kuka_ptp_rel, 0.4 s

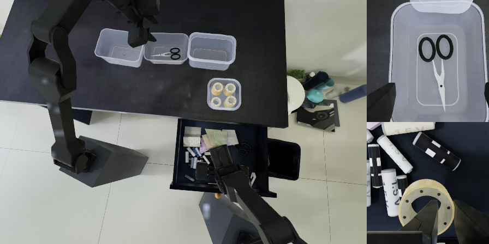R joints 43 103 32 -12 3 21, 186 -150 -79, 13 4 -99, 36 -93 1, 9. L joints 3 132 129 -74 25 67, 498 267 144, 24 -42 -88, -91 -41 -6, 63. Camera 148 -13 675, 20 10 -98, 44 -90 0

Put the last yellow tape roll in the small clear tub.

R: PTP_REL {A1 -1.10, A2 -16.14, A3 16.66, A4 -29.79, A5 0.59, A6 -1.39}
R: GRIP(0.0)
L: GRIP(63.3)
